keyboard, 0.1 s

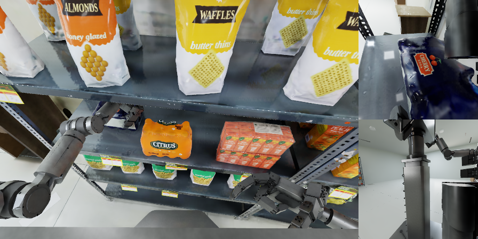R 261 542 99, -67 -1 -74, 49 -75 -43, 128, tips -102 -12 161, -186 -149 141, -165 -174 143, -51 -79 41, -35 -101 41. L -266 613 569, -53 84 -8, -39 -16 91, 162, tips -105 6 160, -200 183 119, -177 207 119, -46 83 41, -29 104 41. Base. Head 0 50. Camera 706, 1 76 65, 100 -1 0

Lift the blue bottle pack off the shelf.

R> x2 L> x40 thumb 2 -3 0 index 5 -5 3 middle 12 -12 10
